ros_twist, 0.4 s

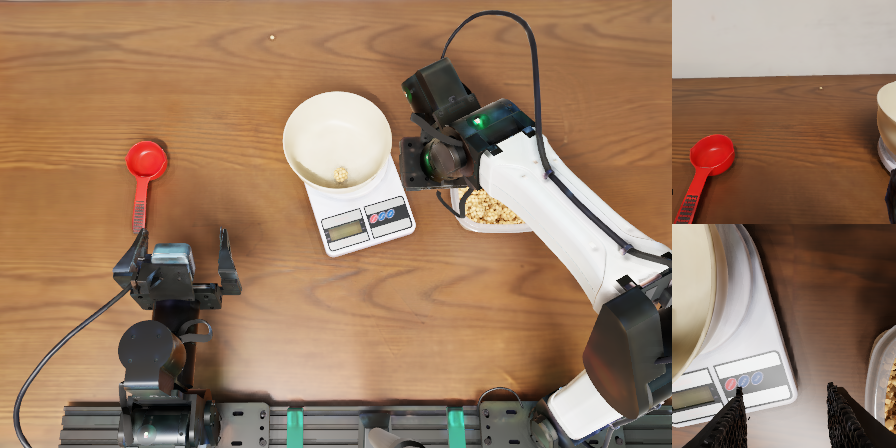R 355 -74 133, 26 10 -96, 7 -99 -9, 40. L 243 255 170, 99 2 -14, 1 -100 -3, 97. Camera 30 51 883, 31 0 -95, -1 -100 -1

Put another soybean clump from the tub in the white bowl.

right_twist: {linear: {x: -0.040, y: -0.125, z: -0.021}, angular: {x: 0.02, y: -0.22, z: 0.20}}
right_gripper: {position: 0.040}
left_twist: {linear: {x: 0.000, y: 0.000, z: 0.000}, angular: {x: 0.00, y: 0.00, z: 0.00}}
left_gripper: {position: 0.097}
